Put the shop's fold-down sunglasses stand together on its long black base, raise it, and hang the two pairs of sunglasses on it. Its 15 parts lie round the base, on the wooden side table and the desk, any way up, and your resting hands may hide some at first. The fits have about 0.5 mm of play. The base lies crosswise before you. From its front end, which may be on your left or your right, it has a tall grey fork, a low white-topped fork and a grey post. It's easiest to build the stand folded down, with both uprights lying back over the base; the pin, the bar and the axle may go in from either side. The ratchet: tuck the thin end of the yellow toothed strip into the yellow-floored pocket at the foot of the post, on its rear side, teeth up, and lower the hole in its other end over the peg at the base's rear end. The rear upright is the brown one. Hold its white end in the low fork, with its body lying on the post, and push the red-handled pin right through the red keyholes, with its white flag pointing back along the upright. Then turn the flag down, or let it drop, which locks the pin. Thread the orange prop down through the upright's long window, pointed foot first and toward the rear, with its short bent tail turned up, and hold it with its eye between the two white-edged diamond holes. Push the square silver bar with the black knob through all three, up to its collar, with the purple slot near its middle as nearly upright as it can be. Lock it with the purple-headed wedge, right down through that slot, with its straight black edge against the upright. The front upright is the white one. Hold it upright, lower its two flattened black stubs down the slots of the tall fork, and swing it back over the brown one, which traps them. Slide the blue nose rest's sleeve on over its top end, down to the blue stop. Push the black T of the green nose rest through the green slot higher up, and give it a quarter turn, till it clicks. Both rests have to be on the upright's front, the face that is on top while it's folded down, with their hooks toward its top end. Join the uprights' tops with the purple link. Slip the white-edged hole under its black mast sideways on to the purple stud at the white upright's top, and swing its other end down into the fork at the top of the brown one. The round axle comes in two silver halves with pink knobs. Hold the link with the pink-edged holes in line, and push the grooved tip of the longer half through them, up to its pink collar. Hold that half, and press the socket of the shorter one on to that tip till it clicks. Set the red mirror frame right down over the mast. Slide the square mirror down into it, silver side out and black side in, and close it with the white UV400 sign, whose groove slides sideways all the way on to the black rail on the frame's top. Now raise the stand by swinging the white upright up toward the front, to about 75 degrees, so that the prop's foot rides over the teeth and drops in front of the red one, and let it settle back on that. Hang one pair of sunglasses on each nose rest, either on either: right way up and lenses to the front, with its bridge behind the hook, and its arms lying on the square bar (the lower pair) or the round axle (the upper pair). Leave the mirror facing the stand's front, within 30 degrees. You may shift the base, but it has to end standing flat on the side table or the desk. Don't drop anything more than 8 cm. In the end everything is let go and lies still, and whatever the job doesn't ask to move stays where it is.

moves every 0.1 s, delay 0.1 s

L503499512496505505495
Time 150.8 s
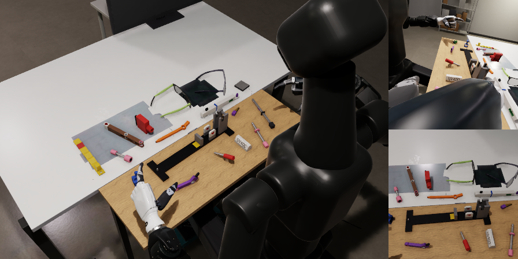C548 R581726490424527441436479574098e670727452 L475726412533507594415459533098e514747314

L505497524492509510494
L503495531490510513493
L502492531490510513495
L498494531489509512493
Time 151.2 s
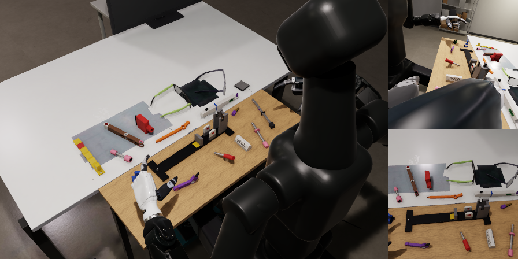C548 R581726490424527441436479574098e670727452 L477727421541524588425455548089e504746318

L495495531488509512495
L491494531487508512492
L488494530487506512494
L484493530486505512487
